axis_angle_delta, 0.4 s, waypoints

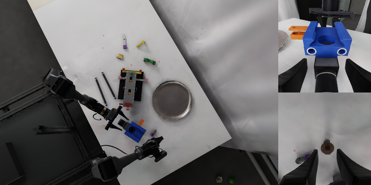R 325 -338 62, 0 0 -100, -100 -7 0, 32. L 243 -152 89, 46 -84 -27, -88 -48 1, 67. Camera 310 -223 1442, 8 14 -99, 88 -48 0

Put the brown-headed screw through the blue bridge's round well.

right position: -0.2 0.2 -1.7; rotation: 0.31 0.35 -0.88 0.5; gripper: 3.2
left position: 0.1 -0.4 -1.9; rotation: -0.62 -0.65 -0.43 0.4; gripper: 6.6
